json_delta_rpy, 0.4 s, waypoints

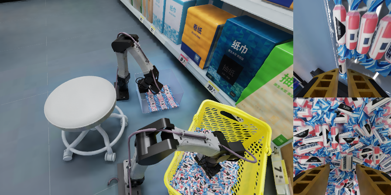R 334 -327 91, 8 0 -100, 34 -94 3, 43. L 125 283 24, -21 48 -85, -1 -87 -49, 12. Camera 38 -500 821, 11 65 -75, 99 -17 0

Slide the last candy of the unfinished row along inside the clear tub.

{"right": {"rotation": {"roll": -0.1, "pitch": 0.0, "yaw": -0.1}}, "left": {"position": {"x": -0.3, "y": 3.1, "z": -4.7}, "rotation": {"roll": -0.3, "pitch": -0.1, "yaw": 0.1}, "grip": 0.12}}
